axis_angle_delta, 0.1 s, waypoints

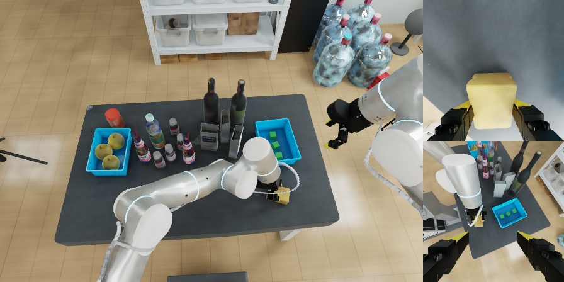R 557 -436 407, 12 32 -94, 94 -33 0, 84. L 488 -332 32, -11 -33 -94, 95 -30 -1, 54. Camera 95 -17 1204, 50 -2 -87, -4 -100 0

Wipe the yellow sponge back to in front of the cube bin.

right position: 0.0 0.0 0.0; rotation: 0.04 0.48 0.88 0.4; gripper: 8.5
left position: -0.4 -4.5 -0.5; rotation: 0.33 -0.28 -0.90 1.0; gripper: 1.2
